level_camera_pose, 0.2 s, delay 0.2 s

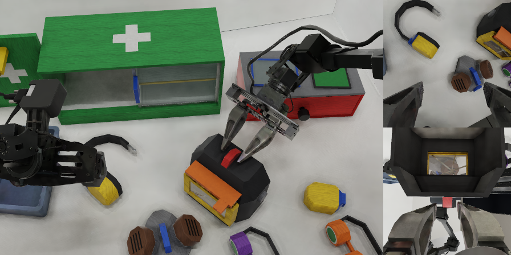R 79 674 394, -59 42 -69, 76 1 -65, 33. L -174 579 300, 25 90 35, 96 -20 -17, 70. Camera 826, 0 83 55, 100 0 0
R520668348441542431576501435033 L456645325525590535596480483070

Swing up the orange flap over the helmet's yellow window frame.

R524666354441544432576502436034 L461649323531591527594474478068
